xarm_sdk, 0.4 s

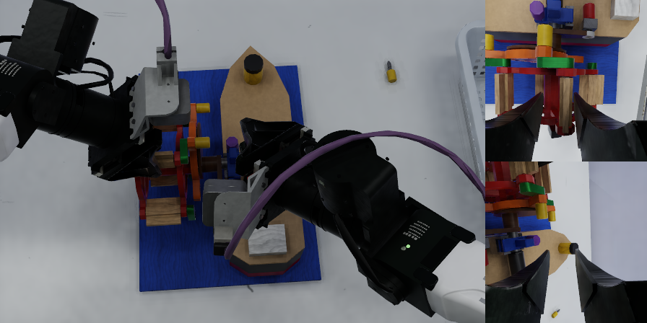R 298 -1 194, 53 77 -35, 58 -2 82, 29. L 288 109 156, 3 -72 -69, -99 -11 7, 32. Camera 4 4 860, 37 0 -93, 2 -100 1
right.set_servo_cartesian([297.8, -1.1, 194.3, 113.4, -27.1, 134.3])
right.set_gripper_position(298)
left.set_servo_cartesian([288.4, 109.4, 156.3, 173.8, -46.1, -79.3])
left.set_gripper_position(326)

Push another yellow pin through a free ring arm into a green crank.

right.set_servo_cartesian([347.6, -69.4, 177.6, 118.6, -40.4, 112.2])
right.set_gripper_position(304)
left.set_servo_cartesian([335.5, 106.8, 169.6, 180.1, -49.9, -84.9])
left.set_gripper_position(334)
